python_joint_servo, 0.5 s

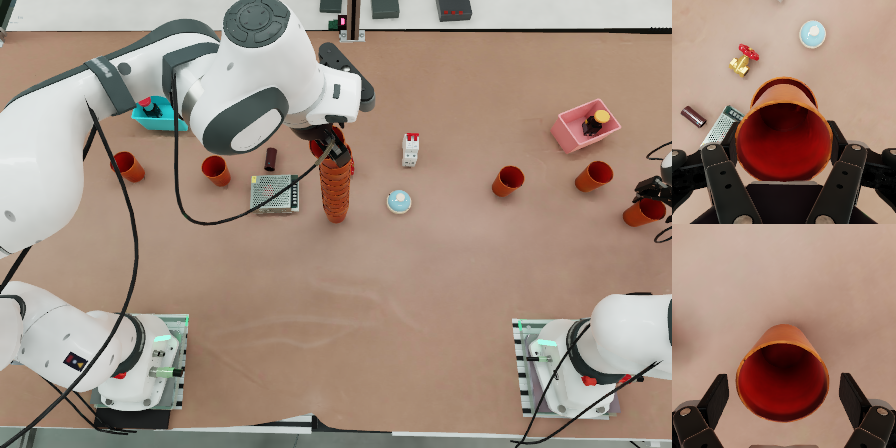R joints -17 3 -19 -152 5 156 -3, 342 -776 70, 2 0 -100, -61 -79 -1, 88. L joints -26 -8 -25 -114 -4 120 2, 344 55 396, 14 -19 -97, -80 -60 0, 68. Camera -39 29 1061, 32 2 -95, 1 -100 -1
right.servo_j([-0.292, 0.056, -0.328, -2.660, 0.087, 2.723, -0.048])
right.gripper.move(0.088)
left.servo_j([-0.459, -0.141, -0.439, -1.996, -0.066, 2.100, 0.030])
left.gripper.move(0.068)

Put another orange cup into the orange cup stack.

right.servo_j([-0.292, 0.099, -0.322, -2.639, 0.094, 2.728, -0.066])
right.gripper.move(0.089)
left.servo_j([-0.460, 0.007, -0.462, -1.835, 0.003, 1.941, -0.019])
left.gripper.move(0.028)
